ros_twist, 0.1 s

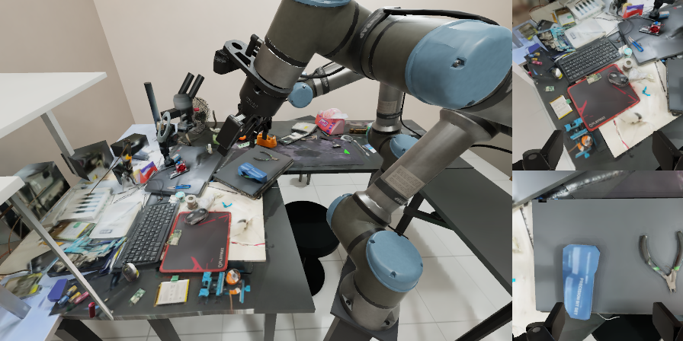R 549 -67 188, 7 2 -100, -11 -99 -3, 88. L 376 344 444, 50 1 -87, 1 -100 -1, 88. Camera 118 693 695, 40 -69 -60, -87 -50 0

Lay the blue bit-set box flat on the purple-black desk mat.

right_twist: {linear: {x: -0.006, y: 0.112, z: -0.167}, angular: {x: -0.05, y: 0.16, z: -0.05}}
right_gripper: {position: 0.088}
left_twist: {linear: {x: 0.000, y: 0.000, z: 0.000}, angular: {x: 0.00, y: 0.00, z: 0.00}}
left_gripper: {position: 0.088}
